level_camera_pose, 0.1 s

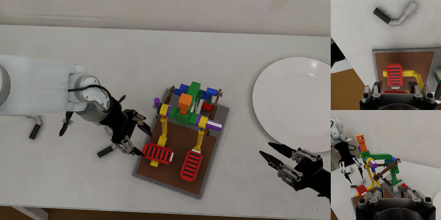R 237 871 300, -67 37 64, 73 17 67, 34. L -50 976 349, 48 87 -15, 33 -2 94, 58. Camera 1092, 0 91 42, 100 0 0
R559718325433537564573517567034 L487744337548587485533498594058

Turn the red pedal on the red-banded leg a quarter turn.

R559718325433537564573517567035 L488744337548587485533498594057
